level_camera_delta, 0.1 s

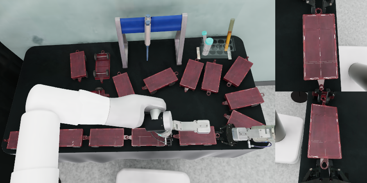R 283 849 157, -71 70 11, -1 -16 99, 18. L 78 844 154, 24 97 0, 0 0 -100, 18. Camera 886, -6 92 40, 100 7 0

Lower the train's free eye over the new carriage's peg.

R500500500500500500482 L499486501501500493482
